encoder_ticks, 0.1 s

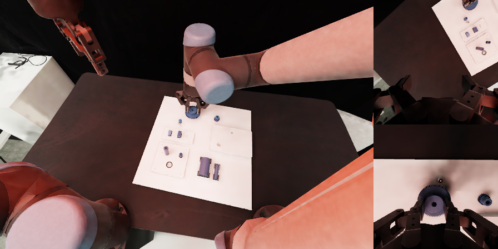R joints -165 -78 125 -136 -90 25, 403 1 50, -1 0 -100, -17 -99 0, 31. L joints -205 -117 115 -89 -89 18, 332 248 309, 2 1 -100, -67 -74 -2, 85. Camera 26 23 548, 52 0 -85, 3 -100 2
175,1157,3468,497,1025,2332,31,-284,716,3358,1036,1036,2248,85

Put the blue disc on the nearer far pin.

175,1163,3469,491,1025,2332,0,-284,716,3358,1036,1036,2248,85
